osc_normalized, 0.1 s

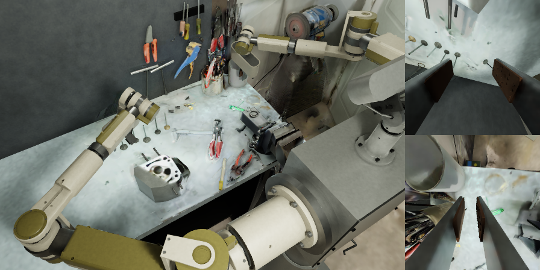R 723 -264 144, 22 -19 -96, -97 -13 -20, 16. L 575 376 235, 33 16 -93, -43 90 0, 59. Camera -121 442 1069, 54 -31 -78, -50 -86 0

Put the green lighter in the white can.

[-0.069, 0.042, -0.043, 0.068, 0.041, -0.246, 0.49, 0.000, 0.000, 0.000, 0.000, 0.000, 0.000, -0.42]
